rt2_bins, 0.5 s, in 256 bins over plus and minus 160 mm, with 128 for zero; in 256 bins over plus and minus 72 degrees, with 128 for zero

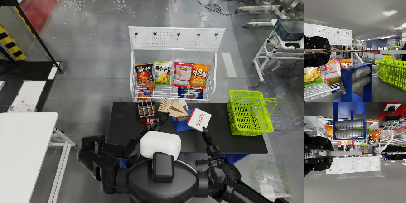R 329 -270 289, 96 28 0, 0 0 100, 12. L 426 -52 290, 79 -62 0, 0 1 -100, 5. Camera -124 31 1322, 53 2 -85, 3 -100 -1

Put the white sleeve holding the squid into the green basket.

0 128 128 128 128 128 128 255 129 120 128 127 127 126 255
